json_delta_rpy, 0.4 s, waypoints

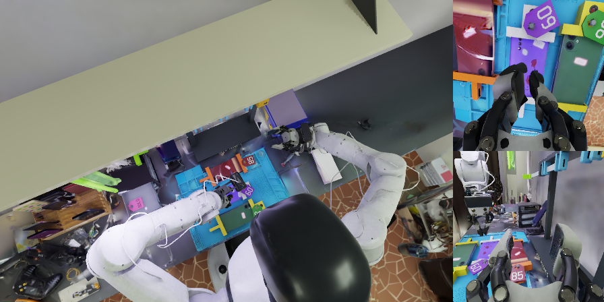R 420 -213 205, 24 91 33, 96 -26 2, 56. L 299 32 103, 9 -44 -89, -99 -14 -3, 3. Camera 190 89 1228, 24 -11 -96, -41 -91 0

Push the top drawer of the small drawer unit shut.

{"right": {"position": {"x": -29.6, "y": 60.0, "z": -34.3}, "rotation": {"roll": -22.1, "pitch": 3.7, "yaw": 2.1}, "grip": 0.57}, "left": {"position": {"x": 32.7, "y": 83.2, "z": 16.6}, "rotation": {"roll": -11.1, "pitch": -2.0, "yaw": 17.3}, "grip": 0.00}}
